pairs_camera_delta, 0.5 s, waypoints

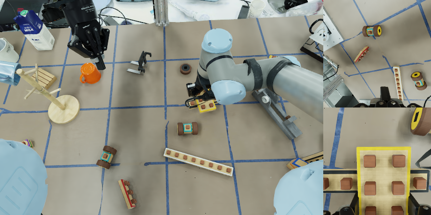R 162 -49 827, 5 42 91, -97 22 -5, 64. L -165 -114 563, 21 83 51, 48 -54 69, 0. Camera 802, -5 -42 -91

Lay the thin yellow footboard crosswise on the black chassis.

R: position x=-138 y=+36 z=-66 rotation rx=+1.9 ry=+7.2 rz=+23.1 grip=-40 | L: position x=+0 y=+0 z=+0 grip=+1
